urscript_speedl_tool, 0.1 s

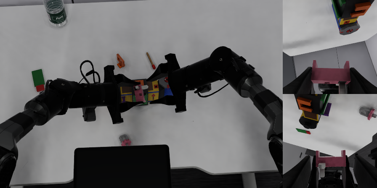R 34 961 489, -71 70 6, 17 26 -95, 53. L -14 972 485, 78 55 29, -17 -26 95, 44. Camera 1144, 0 89 45, 100 0 0

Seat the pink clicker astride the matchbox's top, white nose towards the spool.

speedl(in_tool([0.003, -0.003, 0.000, 0.00, 0.00, 0.00]), a=5) # right
rq_move(121) # right
speedl(in_tool([0.000, 0.000, 0.000, 0.00, 0.00, 0.00]), a=5) # left
rq_move(172) # left
